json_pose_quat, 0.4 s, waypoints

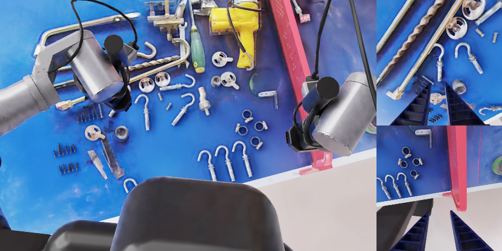R 264 -261 170, 0 0 -100, 19 -98 0, 39. L 344 188 63, 0 0 -100, -46 -89 0, 27. Camera 134 -13 1162, 15 1 -99, 8 -100 0
{"right": {"position": [0.264, -0.261, 0.170], "rotation": [0.001, 0.995, 0.096, -0.002], "gripper": 0.039}, "left": {"position": [0.344, 0.188, 0.063], "rotation": [0.002, 0.972, -0.234, -0.001], "gripper": 0.027}}

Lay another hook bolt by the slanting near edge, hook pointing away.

{"right": {"position": [0.268, -0.272, 0.174], "rotation": [0.001, 0.996, 0.087, -0.002], "gripper": 0.040}, "left": {"position": [0.345, 0.184, 0.058], "rotation": [0.002, 0.971, -0.241, -0.001], "gripper": 0.026}}
